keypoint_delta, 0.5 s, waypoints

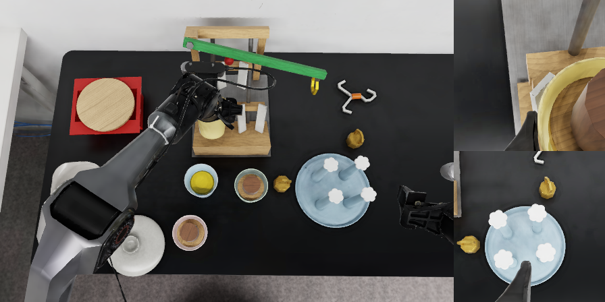R 316 531 84, 6 83 55, 99 0 -11, 83. L -32 739 312, 9 96 26, 99 -7 -10, 72. Camera 859, 0 96 28, 100 0 0

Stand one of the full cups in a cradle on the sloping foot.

R500500500500500500500499500 L500518500487502499510499496
